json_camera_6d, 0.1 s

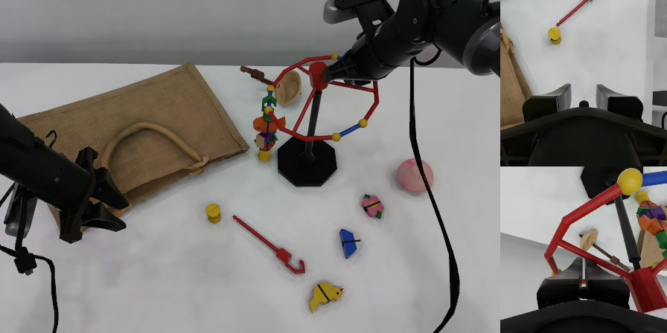R 161 -146 660, -17 10 98, -92 33 -19, 2. L -199 71 615, 49 51 71, 8 78 -62, 31. Camera 698, -2 -54 -84
{"right": {"position": [0.161, -0.146, 0.660], "rotation": [0.345, 0.938, -0.033, -0.923, 0.333, -0.191], "gripper": 0.002}, "left": {"position": [-0.199, 0.071, 0.615], "rotation": [0.868, -0.359, -0.342, 0.081, 0.782, -0.618], "gripper": 0.031}}

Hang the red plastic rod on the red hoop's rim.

{"right": {"position": [0.163, -0.132, 0.653], "rotation": [0.349, 0.937, -0.026, -0.920, 0.337, -0.201], "gripper": 0.001}, "left": {"position": [-0.185, 0.080, 0.599], "rotation": [0.769, -0.567, -0.295, 0.243, 0.685, -0.687], "gripper": 0.032}}
